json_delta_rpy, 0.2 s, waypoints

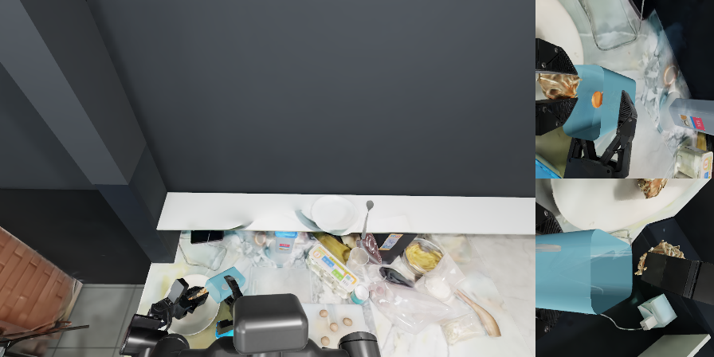R 375 173 77, 83 55 -12, 35 -35 87, 59. L 309 250 133, 54 -47 -69, -65 -76 1, 26. Camera -53 10 1303, 65 -2 -76, 0 -100 3

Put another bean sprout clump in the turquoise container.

{"right": {"position": {"x": -0.1, "y": 0.0, "z": -0.1}, "rotation": {"roll": 0.1, "pitch": 0.0, "yaw": 0.0}, "grip": 0.17}, "left": {"position": {"x": 1.8, "y": -28.6, "z": 3.0}, "rotation": {"roll": -0.7, "pitch": -2.0, "yaw": -4.7}, "grip": 0.00}}
